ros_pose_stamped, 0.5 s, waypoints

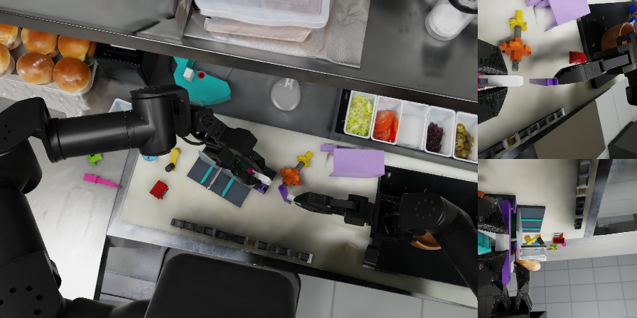R 317 -124 139, 0 96 -26, 8 26 96, 22. L 349 -15 157, -21 -65 -73, -95 31 0, 15. Camera 153 -9 1110, 23 6 -97, 23 -97 0
right_pose: {position: {x: 0.3166, y: -0.1241, z: 0.1391}, orientation: {x: -0.033, y: -0.794, z: -0.606, w: 0.027}}
right_gripper: {position: 0.0219}
left_pose: {position: {x: 0.3490, y: -0.0153, z: 0.1565}, orientation: {x: 0.545, y: -0.754, z: 0.216, w: 0.297}}
left_gripper: {position: 0.0151}

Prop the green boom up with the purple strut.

right_pose: {position: {x: 0.3171, y: -0.1237, z: 0.1393}, orientation: {x: -0.032, y: -0.794, z: -0.606, w: 0.028}}
right_gripper: {position: 0.0088}
left_pose: {position: {x: 0.3552, y: 0.0016, z: 0.1815}, orientation: {x: 0.516, y: -0.711, z: 0.281, w: 0.386}}
left_gripper: {position: 0.0000}
